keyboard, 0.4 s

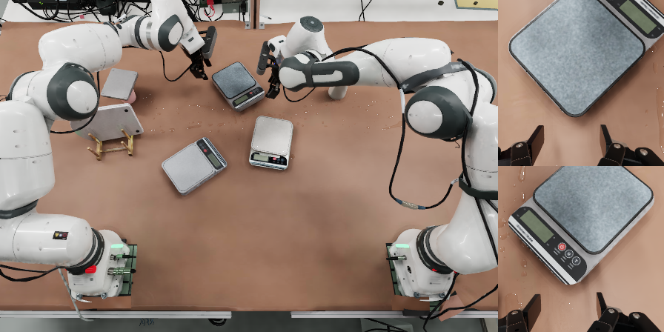R 81 979 700, -29 95 6, 19 0 98, 65. L -169 983 786, 27 96 -5, -18 0 -98, 65. Camera 1036, 0 93 36, 100 0 0

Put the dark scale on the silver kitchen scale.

R> a5 f19 s1 L> d2 f10 s3
